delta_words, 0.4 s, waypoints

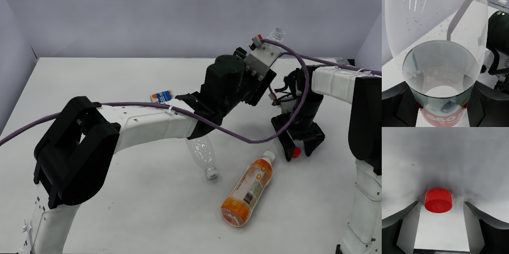R 297 695 466, 1 100 -2, 96 0 27, 56. L 156 500 566, 60 11 79, 76 23 -61, 52. Camera 709, 0 78 63, 100 0 0

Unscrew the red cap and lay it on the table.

R right 16 up 61 near 9 tipaway 1 cw 4 tipleft 2 open 1 L right 28 down 13 away 22 tipnear 3 cw 4 tipright 6 close 40
